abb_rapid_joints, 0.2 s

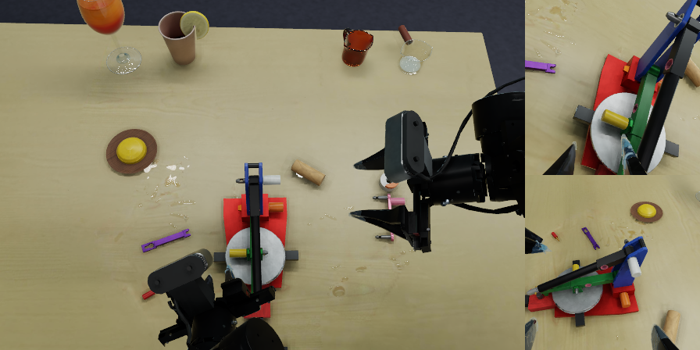R joints 3 102 95 -63 -58 -65, 377 -142 229, 12 86 -49, 98 -18 -8, 69. L joints -60 89 57 -24 -44 -73, 288 50 113, 79 1 -61, 28 -89 35, 30. Camera 158 -11 746, 42 0 -91, -1 -100 0
T_ROB_R: MoveAbsJ [2.9,102.3,94.7,-63.5,-58.4,-65.0], vmax, fine, tool0;
T_ROB_R: g_MoveTo 68.8;
T_ROB_L: MoveAbsJ [-59.5,89.4,56.6,-23.9,-43.5,-73.2], vmax, fine, tool0;
T_ROB_L: g_MoveTo 29.8;

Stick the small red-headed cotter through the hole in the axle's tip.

T_ROB_R: g_MoveTo 69.9;
T_ROB_L: MoveAbsJ [-55.7,86.6,57.0,-30.5,-35.8,-81.7], vmax, fine, tool0;
T_ROB_L: g_MoveTo 28.2;
